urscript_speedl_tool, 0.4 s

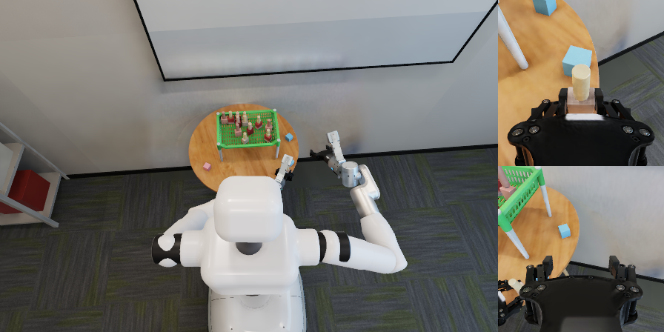R 304 1154 707, -24 56 79, 96 0 29, 71. L 164 1310 682, 35 59 72, 90 0 -43, 29. Camera 1340, -2 88 48, 100 2 0

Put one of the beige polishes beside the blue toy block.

speedl(in_tool([0.000, 0.000, 0.000, 0.00, 0.00, 0.00]), a=5) # right
rq_move(0) # right
speedl(in_tool([0.000, 0.000, 0.000, 0.00, 0.00, 0.00]), a=5) # left
rq_move(96) # left
